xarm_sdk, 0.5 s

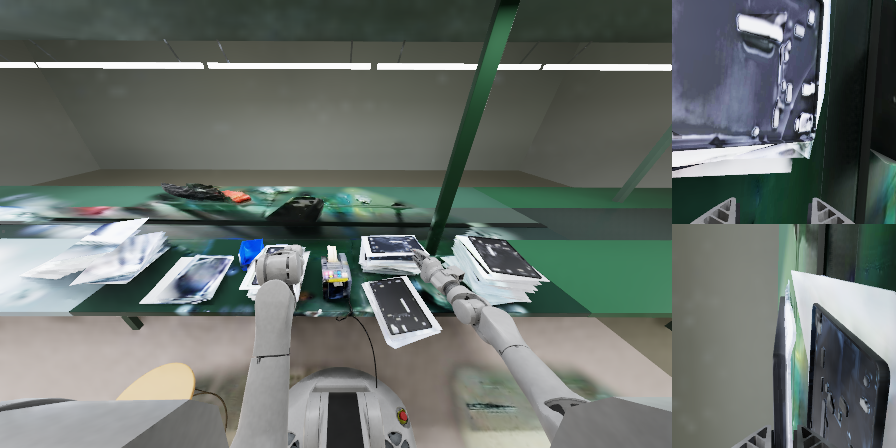R 574 -335 122, 98 18 -12, -11 -2 -99, 9. L 454 175 186, 80 9 -59, 59 7 81, 32. Base. Camera -119 25 672, 87 0 -50, 0 -100 0
right.set_servo_cartesian([574.5, -335.4, 122.1, -96.7, -0.1, -79.8])
right.set_gripper_position(62)
left.set_servo_cartesian([454.2, 174.7, 186.2, 126.3, 0.3, 96.3])
left.set_gripper_position(230)
base.move(0.0, 0.0, 0.0)

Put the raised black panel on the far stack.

right.set_servo_cartesian([574.5, -335.8, 114.3, -96.8, -0.3, -79.8])
right.set_gripper_position(0)
left.set_servo_cartesian([459.5, 176.8, 171.5, 126.4, 0.2, 96.3])
left.set_gripper_position(227)
base.move(-0.1, 0.0, 0.0)
